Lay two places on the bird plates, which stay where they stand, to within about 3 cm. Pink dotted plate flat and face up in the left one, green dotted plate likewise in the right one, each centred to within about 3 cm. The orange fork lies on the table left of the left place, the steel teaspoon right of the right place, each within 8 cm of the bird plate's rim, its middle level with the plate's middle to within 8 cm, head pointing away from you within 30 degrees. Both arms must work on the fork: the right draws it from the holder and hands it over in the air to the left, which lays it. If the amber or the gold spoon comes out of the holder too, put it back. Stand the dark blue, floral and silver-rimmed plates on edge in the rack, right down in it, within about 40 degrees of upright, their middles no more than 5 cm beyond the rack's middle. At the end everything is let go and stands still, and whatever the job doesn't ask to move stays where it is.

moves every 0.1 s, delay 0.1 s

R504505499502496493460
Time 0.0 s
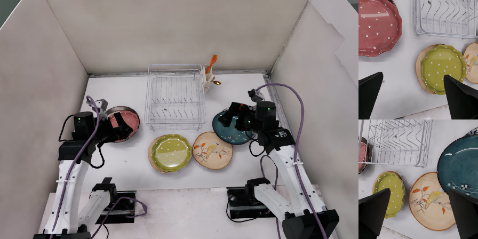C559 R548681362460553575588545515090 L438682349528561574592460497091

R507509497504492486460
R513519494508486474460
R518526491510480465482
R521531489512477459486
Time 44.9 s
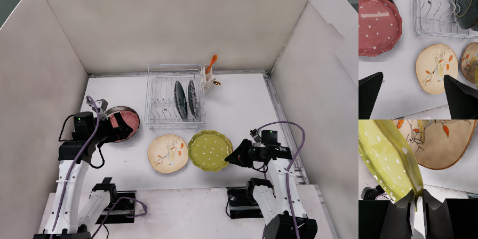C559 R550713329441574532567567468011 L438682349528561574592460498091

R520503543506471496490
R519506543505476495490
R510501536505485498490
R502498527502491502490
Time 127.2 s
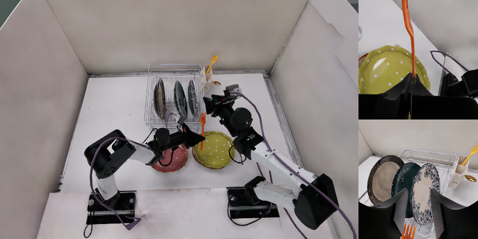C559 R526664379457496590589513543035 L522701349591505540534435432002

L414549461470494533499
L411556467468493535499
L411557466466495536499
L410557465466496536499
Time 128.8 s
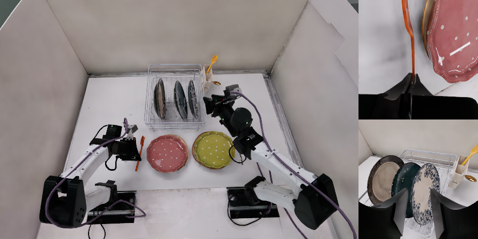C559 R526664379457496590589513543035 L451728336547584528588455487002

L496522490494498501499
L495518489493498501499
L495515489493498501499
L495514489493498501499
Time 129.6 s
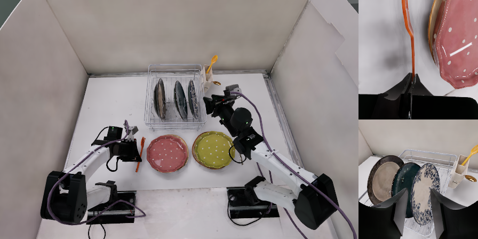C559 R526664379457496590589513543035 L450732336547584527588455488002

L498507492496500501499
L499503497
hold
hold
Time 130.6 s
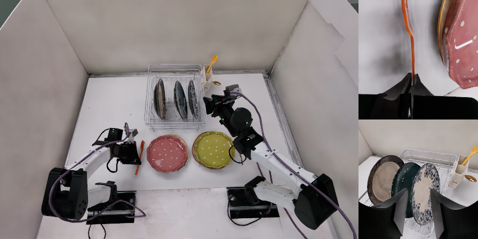C559 R526664379457496590589513543035 L450734334546586524589455490010

hold
hold
hold
hold
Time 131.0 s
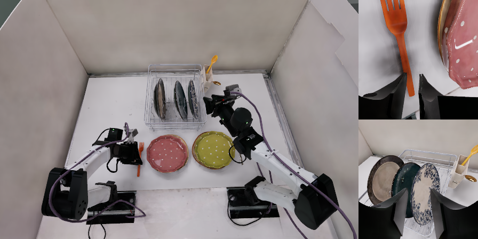C559 R526664379457496590589513543035 L450734334546586524589455490018

R509502499499504498500 L499493497499500500500
R518505498497507496500 L497487494498501500500
R538499493497513494500 L493475493
R555495490497517493500 L490464495500500501500
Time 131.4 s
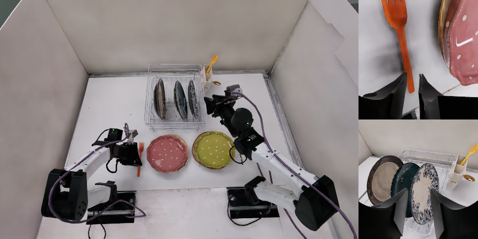C559 R528663379459496591590513541035 L449733332546586521589455491018

R569488488498521493500 L483454500507495503500
R572485486498522493500 L477450501514491505500
R569487486497521492500 L468446505524485507500
R566486486497520492500 L462443509532481509500
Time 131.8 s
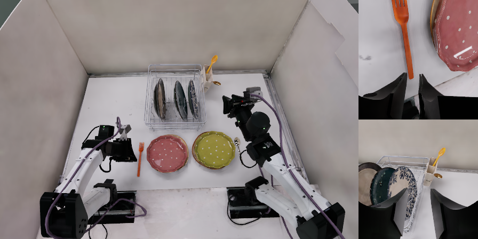C559 R548657374477494597597510523035 L444720334542584534591459491018

R566481486498520493500 L459440514537479510500
R566478485499520493500 L459437516539479510500
R565477485499519494500 L462441516536480509500
R563476485499518494500 L466446515533482508500
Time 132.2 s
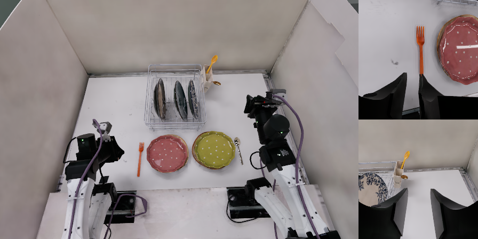C559 R571651370502494600600505498035 L432702336523566571595469497018

R557477487499516495500 L475457513525487507500
R550481489499513495500 L482466511520491505500
R536488493498509496500 L489476510513495503500
R525493496498506497500 L493481509510497502500
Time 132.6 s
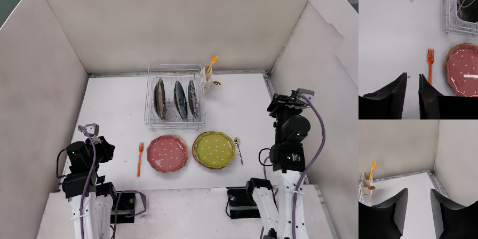C559 R592644365525491596597502475035 L425693337509551585597475505018

R510496500498502498500 L496484509508499502500
R502497503 L498485508507500502500
R499496503 L498485508507500502500
R499496503 L498485508507500502500
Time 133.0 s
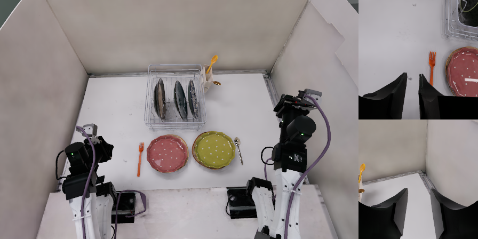C559 R597644364529491595596501471035 L424693337507550586597475507018

R499496503 L498486507507500502500
R500496503 L498488506505500501500
R500496502 L499491504504500501500
R499496501 L500494502
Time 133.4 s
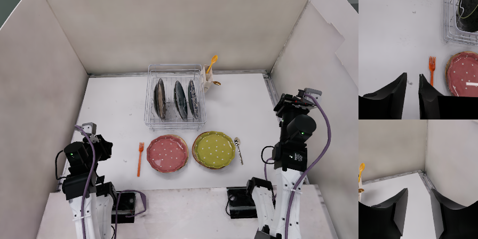C559 R597644365529492595596500471035 L423690339506546589597476505018

R499498500 L501498500
hold
hold
L501501499
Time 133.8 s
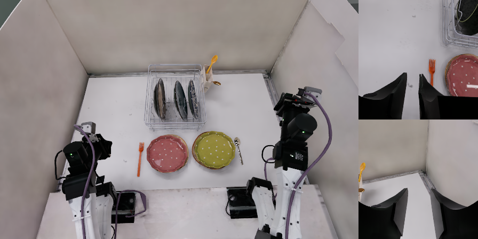C559 R596643365528492596596500472035 L423689339506544590597477505018

L501501499
L501502499
L501502499
L501502499
L501502499
L501502499
L501502499
L501502499
L501502499
L501502499
L501502499
L501502499
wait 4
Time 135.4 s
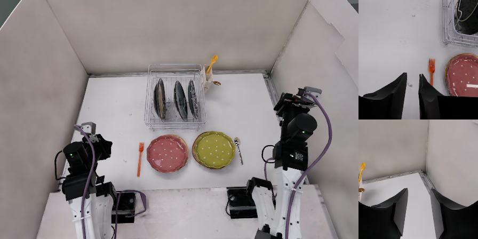C559 R596643365528492596596500472035 L423689339506544590597477505018

done
